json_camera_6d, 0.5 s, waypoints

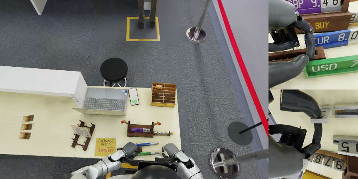R 208 465 1284, -35 46 82, -4 -88 47, 6, tips 64 101 103, 63 113 139, 46 91 76, 21 106 83, 1 113 79. L 27 465 1272, 45 51 73, -39 85 -35, 0, tips 58 -117 75, 55 -127 120, 32 -104 59, 13 -114 66, -8 -116 61. Camera 1385, 0 -47 -88
{"right": {"position": [0.208, 0.465, 1.284], "rotation": [-0.937, -0.135, -0.322, -0.037, -0.879, 0.475], "gripper": 0.006, "thumb": [0.064, 0.101, 0.103], "index": [0.063, 0.113, 0.139], "middle": [0.046, 0.091, 0.076], "ring": [0.021, 0.106, 0.083], "little": [0.001, 0.113, 0.079]}, "left": {"position": [0.027, 0.465, 1.272], "rotation": [0.803, 0.128, -0.583, -0.391, 0.851, -0.352], "gripper": 0.000, "thumb": [0.058, -0.117, 0.075], "index": [0.055, -0.127, 0.120], "middle": [0.032, -0.104, 0.059], "ring": [0.013, -0.114, 0.066], "little": [-0.008, -0.116, 0.061]}}

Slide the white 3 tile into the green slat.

{"right": {"position": [0.202, 0.464, 1.284], "rotation": [-0.938, -0.126, -0.322, -0.042, -0.882, 0.470], "gripper": 0.000, "thumb": [0.064, 0.101, 0.103], "index": [0.063, 0.113, 0.139], "middle": [0.046, 0.091, 0.076], "ring": [0.021, 0.106, 0.083], "little": [0.001, 0.113, 0.079]}, "left": {"position": [0.026, 0.466, 1.273], "rotation": [0.804, 0.128, -0.580, -0.391, 0.849, -0.356], "gripper": 0.000, "thumb": [0.058, -0.117, 0.076], "index": [0.055, -0.127, 0.120], "middle": [0.032, -0.104, 0.059], "ring": [0.013, -0.114, 0.066], "little": [-0.008, -0.116, 0.061]}}
